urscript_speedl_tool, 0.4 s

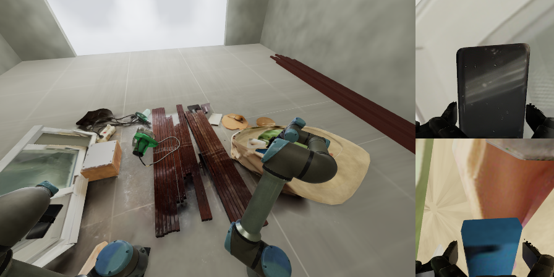R 464 906 751, -34 94 0, 1 0 -100, 84. L -861 906 273, 1 99 15, -100 1 0, 88. Camera 979, 0 71 70, 100 0 0

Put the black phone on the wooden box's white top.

speedl(in_tool([0.000, 0.000, 0.002, 0.00, 0.00, 0.00]), a=5) # right
rq_move(11) # right
speedl(in_tool([0.000, 0.000, 0.000, 0.00, 0.00, 0.00]), a=5) # left
rq_move(122) # left
